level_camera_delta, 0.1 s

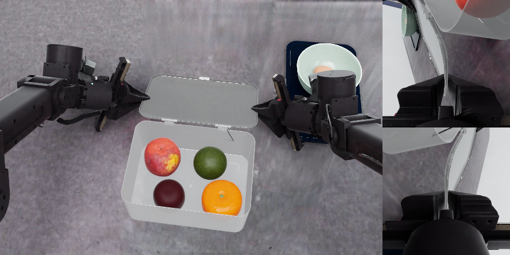R 127 792 495, -70 53 48, -33 -84 43, 5. L -100 792 522, 81 52 28, -42 84 -35, 5. Camera 858, 0 87 50, 100 1 0

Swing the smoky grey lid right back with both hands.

R500495504504499499496 L501495506504500500497
